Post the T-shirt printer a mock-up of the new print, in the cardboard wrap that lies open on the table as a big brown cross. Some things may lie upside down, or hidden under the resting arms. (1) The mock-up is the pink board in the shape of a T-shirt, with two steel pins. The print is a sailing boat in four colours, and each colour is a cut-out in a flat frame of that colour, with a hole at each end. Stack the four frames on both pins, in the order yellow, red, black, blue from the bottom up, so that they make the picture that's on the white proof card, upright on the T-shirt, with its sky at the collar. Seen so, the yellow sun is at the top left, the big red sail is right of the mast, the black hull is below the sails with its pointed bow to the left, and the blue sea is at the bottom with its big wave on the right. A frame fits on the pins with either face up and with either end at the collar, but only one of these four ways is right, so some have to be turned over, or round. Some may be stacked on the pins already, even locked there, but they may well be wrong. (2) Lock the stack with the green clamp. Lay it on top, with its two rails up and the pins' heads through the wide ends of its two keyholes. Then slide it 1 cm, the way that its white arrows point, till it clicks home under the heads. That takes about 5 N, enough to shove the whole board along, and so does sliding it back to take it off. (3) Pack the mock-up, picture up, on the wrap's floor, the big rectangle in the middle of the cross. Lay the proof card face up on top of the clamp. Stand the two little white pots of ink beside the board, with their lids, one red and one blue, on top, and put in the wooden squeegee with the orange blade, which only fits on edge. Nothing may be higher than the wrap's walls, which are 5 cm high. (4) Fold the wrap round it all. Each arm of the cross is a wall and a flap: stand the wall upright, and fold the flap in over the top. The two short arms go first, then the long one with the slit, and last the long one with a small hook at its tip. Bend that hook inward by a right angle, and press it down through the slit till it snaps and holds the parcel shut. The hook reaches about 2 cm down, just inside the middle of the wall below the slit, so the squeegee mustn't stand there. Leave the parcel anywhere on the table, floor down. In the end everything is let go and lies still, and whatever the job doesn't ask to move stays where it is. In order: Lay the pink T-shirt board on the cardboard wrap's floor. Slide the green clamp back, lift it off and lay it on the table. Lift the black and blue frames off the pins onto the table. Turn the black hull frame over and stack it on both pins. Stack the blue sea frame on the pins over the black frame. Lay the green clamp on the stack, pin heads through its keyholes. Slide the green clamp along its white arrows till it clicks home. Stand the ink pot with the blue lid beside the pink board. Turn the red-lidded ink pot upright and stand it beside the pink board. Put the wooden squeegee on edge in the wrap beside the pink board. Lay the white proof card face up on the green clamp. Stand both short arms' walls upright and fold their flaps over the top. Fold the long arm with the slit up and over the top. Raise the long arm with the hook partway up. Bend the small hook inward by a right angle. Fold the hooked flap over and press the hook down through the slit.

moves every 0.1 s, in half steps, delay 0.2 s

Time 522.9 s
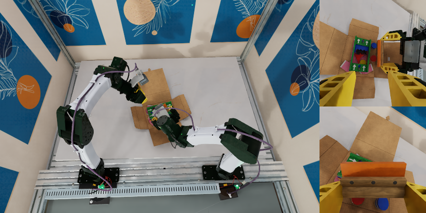C560 R498713363472542586582464544080 L479690371572570496532463413046

R495460508514504508490 L531528474488508491500
R497464507514504508490 L527532479486506492500
R499468506513504506490 L525532480486504492500
R498472504510504505490 L525528480486504492500
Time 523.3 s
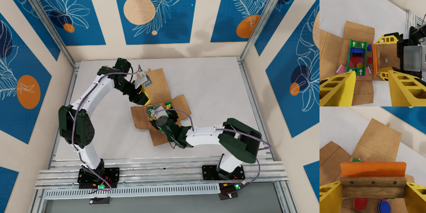C560 R497710364471538588583464543080 L483691369572569494528463411046

R498480501507502503490 L525530480484504493500
R500486500 L522528479485504495500
R500490500 L518524480485504495500
R500492500 L513524480485502495500
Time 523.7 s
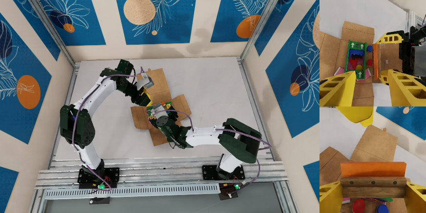C560 R497708365472534590584464541080 L485693369572569494527464411046

R500494500 L509522480483502496500
R500494500 L508522479483502496500
R500494500 L508520479483502496500
R500494500 L508520479485504495500
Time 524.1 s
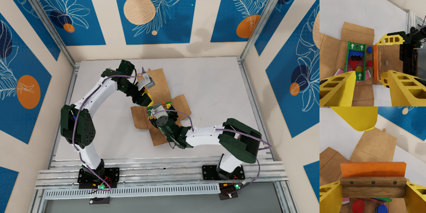C560 R497708365472534590584464540080 L486693369573568494527464411046

R500494500 L507518481486504497500
L506512487491502496500
L504504491493502497500
L501498494
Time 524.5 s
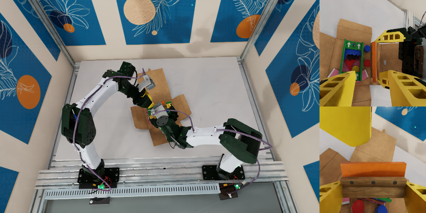C560 R497707365471533590584464540080 L487696368573567489526458413046

L501496497
hold
hold
hold
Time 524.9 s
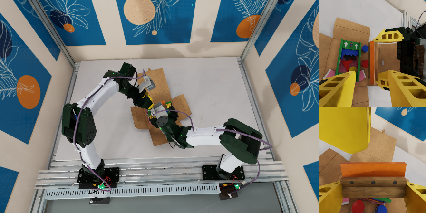C560 R497707365471533590584464540080 L487696367574566488525457413046

L508510497
L514520496503500501500
L519528493
L515526498
L514514508506496499500
L514510510509496499500
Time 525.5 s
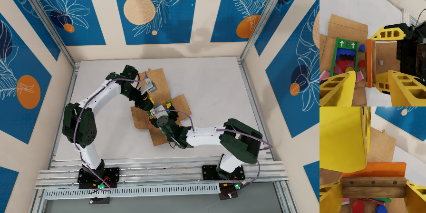C560 R497707365471533590584464540080 L490700364574566485523455414046

L514510510507496500500
L514510508507498500500
L512512509507498500500
L510514508506496501500
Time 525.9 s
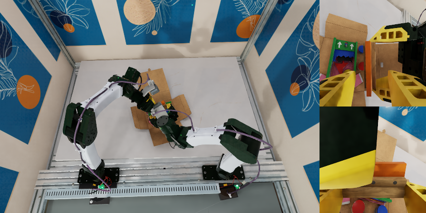C560 R497707364471534590584464540080 L492701364575565486523455414046

L505512509506496501500
L502508511506496501500
L500504512507498503500
L499504510507498503500
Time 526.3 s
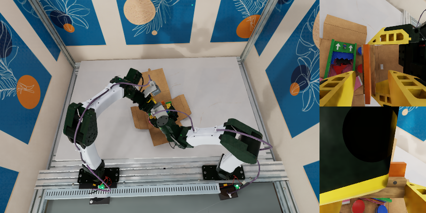C560 R497707364471534590584464541080 L493702364575565487523455414046

L499504510505498504500
L499504510505498504500
L498504508
L497504507
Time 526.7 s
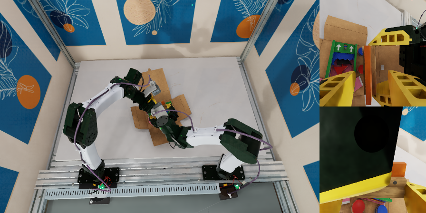C560 R497707364471534590584464541080 L493702364575565487523456413046

L499502506
hold
hold
hold
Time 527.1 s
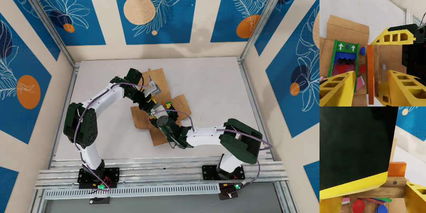C560 R497707364471534590584464541080 L493703365574566489525457413046

hold
hold
hold
L501496502501500497460
L501496502502500499460
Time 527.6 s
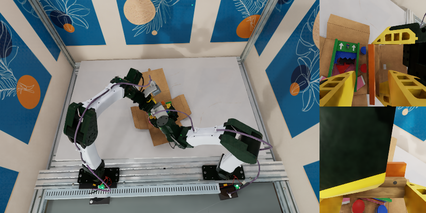C560 R497707364471534590584464541080 L493703365574566489525457413046

L501496502502500499475
L499498503502500499493
L499498503502500499493
L499498503502500499493
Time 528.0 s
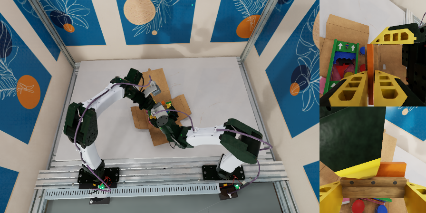C560 R497707365471534590584464541080 L493703365574566488525457413007

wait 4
R498500501501500502514
R498500501501500502514
R498500501501500502510
hold
hold
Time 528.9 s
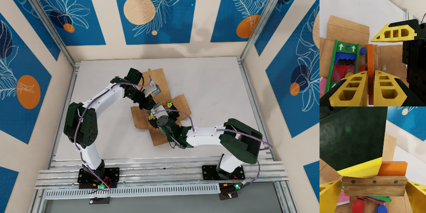C560 R497707365471534590584464541092 L493703365574566489524458413007

hold
R506494480 L482486502
R512488459 L465474505
R521484440 L478480525507502515494
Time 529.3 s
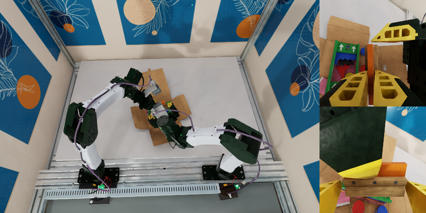C560 R497706365471533590584465540092 L493703366575566489524458413007

R532490431497502495500 L496494543513504529494
R561512465491512489500 L510512546514506538494
R587530500485522483500 L509530537511506540494
R605540525481528481500 L501538525507504542494
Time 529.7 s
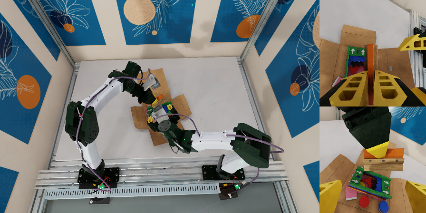C560 R497699356466529589585468543092 L494697376570571497527470408007

R588542521484522482500 L493532511502504534494
R588544521482522483500 L493526516504504533494
R589544518479520485500 L497526521506504536494
R599542523477522486500 L502526529510506539494
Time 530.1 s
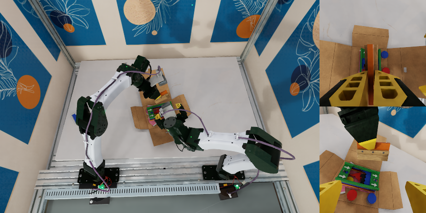C560 R508699360476534591588468535092 L496700381559581501529480406007

R603540521477520489500 L502530529511506540494
R599542519475518490500 L499532529509506541494
R596546518472518489500 L495532529510506543494
R592548516471518492500 L488558515503504536494
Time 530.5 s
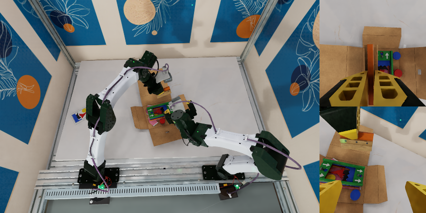C560 R522699366489540591591469525092 L500701390547588508529493404007

R591544514471518495500 L480588498498502527494
R588536516472518496500 L477606489495502522494
R586530517474518500500 L484578493498502515494
R583522519475516501500 L496526505506502506494
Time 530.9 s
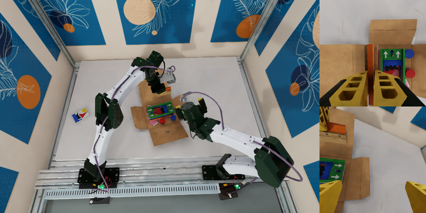C560 R538703372501549587594469517092 L499712391535593506528496404007

R577514523477516505500 L504498510510502501494
R576510524478516506500 L502498503506502501494
R573512523478514506500
R568518519477512505500 L497500495
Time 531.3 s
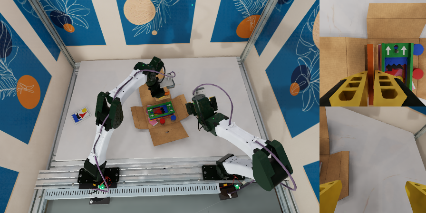C560 R552704377510557582596474507093 L499715392534594508528498404007

R545524512478506502500 L497502495
R535524507479504501500 L497500495
R532522506480504503500 L498498497
R535520507482506502500 L499492498
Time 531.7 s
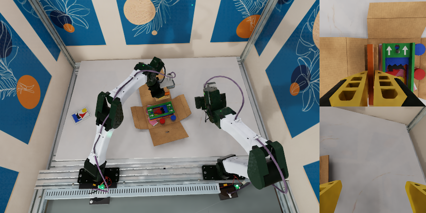C560 R562704380514561578597478500092 L499716392533594508527499404007

R530518507485504502500 L499492498
R524520504485502502500 L499492498
R520518502485502502500 L499492498
R517516501487502501500 L499494498
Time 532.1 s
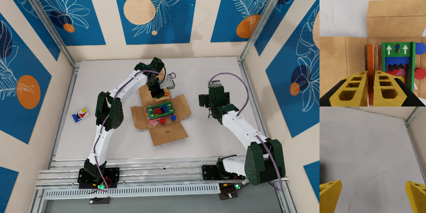C560 R567705382516564575598480496092 L498716392533594508527499404007

R515516502486502500500 L499494498
R517516501486502500500 L499492498
R517516501486502500500 L500492500
R512516497488500500500 L500492500
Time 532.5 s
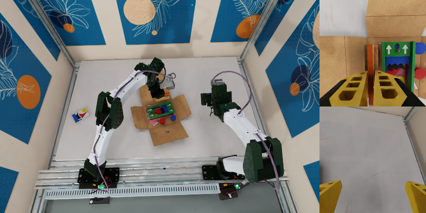C560 R570705384517566573598481494093 L498717392532594508527499404007

R507518496488500500500 L500494500
R504518495490498499500
R501518494490498499500
R503516493489500497500
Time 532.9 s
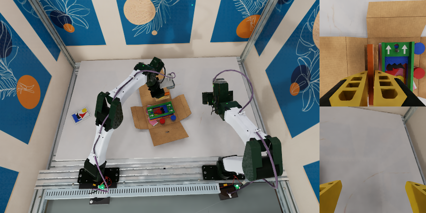C560 R571705384517566573598482494092 L498715392533594508527499404007

R504516495489500497500
R504514495490500499500
R502508496494500499500
hold
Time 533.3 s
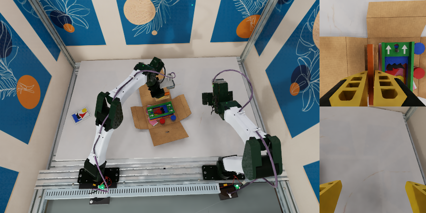C560 R571707384517569571598481494092 L498715392533594508527499404007

hold
hold
hold
hold
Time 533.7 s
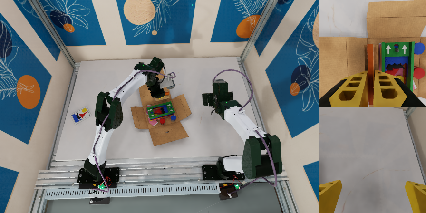C560 R572707383518570569598481495093 L498715392533594508527499404007

L498510497
L495520491
L492534495
L495540503501498497494
L500536512504498495494
L502532515506498494494
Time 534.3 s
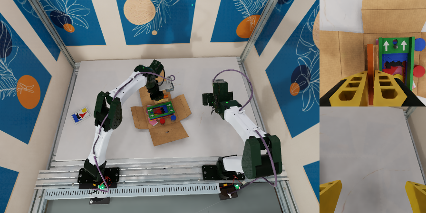C560 R572707383518570570598481495093 L497721389531595506527497404007

L507524515506498494494
L507512515506498494494
L506508513506498494494
L504514510
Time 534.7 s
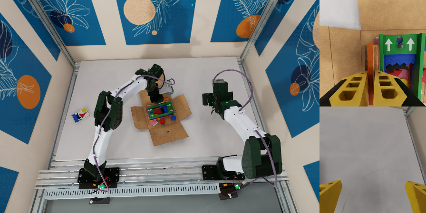C560 R572707383518570570598481495093 L497726389532595506527497404007

L503518508
L501516509
L502516511
L503514508
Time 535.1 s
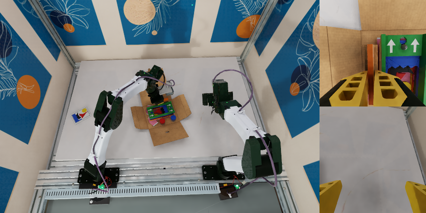C560 R572707383518570570598481495093 L497728390532594507527498404007

L501510506
L501508506
L500506504
L499506506
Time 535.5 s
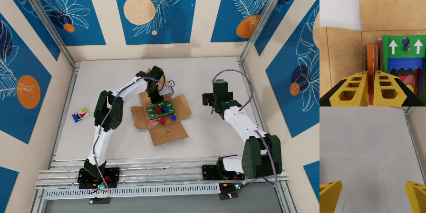C560 R572707383518570570598481495093 L497729390532594508527499404007

L499506506
L500504504
L499502503
hold
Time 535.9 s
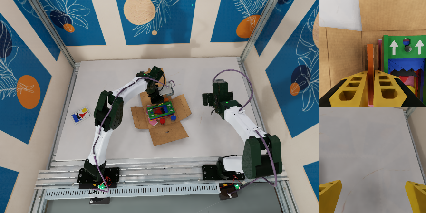C560 R572707383518570570598481495093 L497729390533594508527499404007

hold
hold
hold
hold
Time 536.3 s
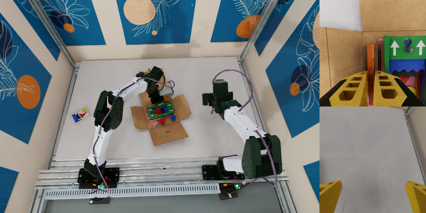C560 R572707383518570570598481495093 L497730391533594509527499404007

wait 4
L500500500498500501514
L500502500498500501512
L500500500500500500509
hold
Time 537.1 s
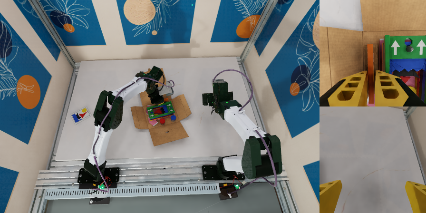C560 R572707383518570570598481495093 L497729391534594509527499404018

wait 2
L501478497
L501456497
L501432497
L500418496
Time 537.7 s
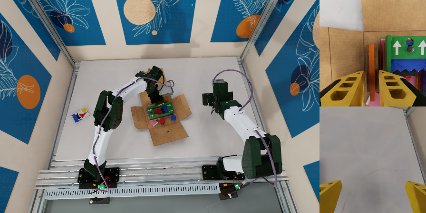C560 R572707383518570570598481495093 L497729391534594509527499404018

L495416489
L492416484
L460442478494498506500
L431470472495494508500
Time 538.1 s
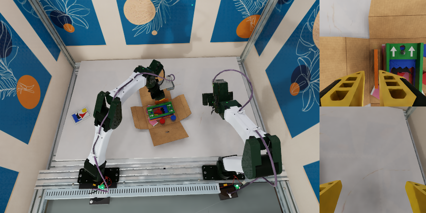C560 R572707383518570570598481495093 L499716393535593511527501404018

L408494470495492510500
L398502476497492511520
L403502487501494509520
L409502490505496509511
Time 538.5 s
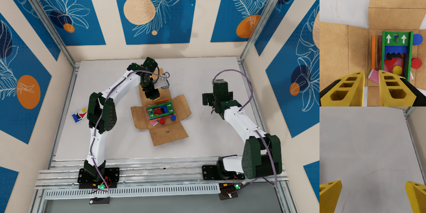C560 R572707383518570570598481494093 L487713388532594509533498406027

L410500495508498509521
L411500496510498508521
L412498498510498508510
L409502497509498511521
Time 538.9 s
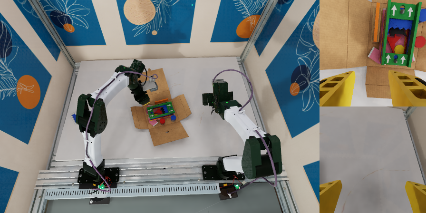C560 R572707383518570570598481494093 L473714385529595508538496407057

L406502497509500511520
L408504496507500512510
L405504495507500512516
L404506493506500513516
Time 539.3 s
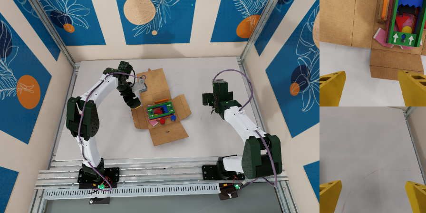C560 R572707383518570570598481494093 L459714384527596510542497409077

L405506491506500513508
L404506489504500514500
L403506487504500514500
L404506486501500513500
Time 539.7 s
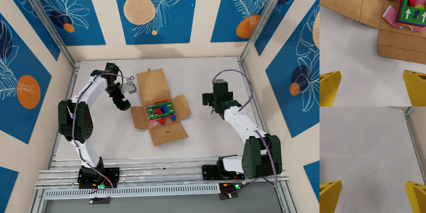C560 R572707383518570570598481494093 L445715382525596511546498411092

L403508484501502513500
L404510482498502513500
L406510478498502513500
L405510476496502512500
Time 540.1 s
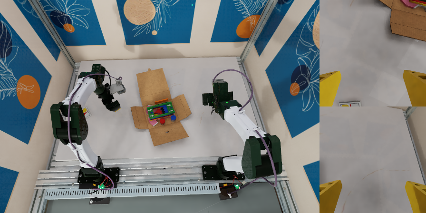C560 R572707383518570570598481494093 L430715382523596514551501414092

L405510472496502512500
L406508469493502511500
L408510465490502511500
L410510461487504510500
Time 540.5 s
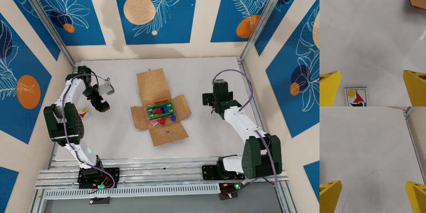C560 R572707383518570570598481494093 L415716381520597517555503416092

L411512463487504510500
L411512466486504508500
L408514470486502508500
L411518470485502507500
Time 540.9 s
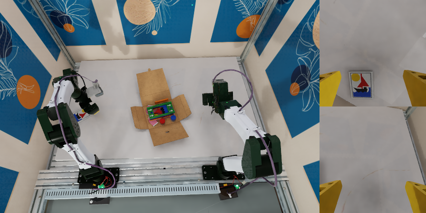C560 R572707383518570570598481494093 L401715378518597517558504419092

L412526468482502504500
L413530467480504503500
L419528468480504503500
L446526470482506502500
